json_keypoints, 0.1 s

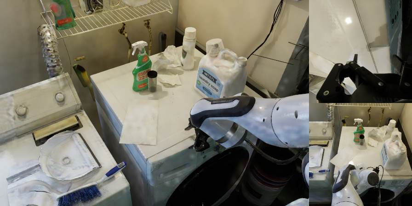R 475 28 104, 40 32 -86, -92 18 -36, 78. Camera -90 392 925, 68 -25 -69, -35 -94 0
{"arm": {"points": [427.6, -10.8, 206.5, 520.2, 19.2, 121.0, 430.8, 36.8, 86.1]}}

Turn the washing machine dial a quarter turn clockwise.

{"arm": {"points": [399.3, -39.6, 215.9, 494.3, -14.7, 131.2, 408.9, 24.7, 103.8]}}
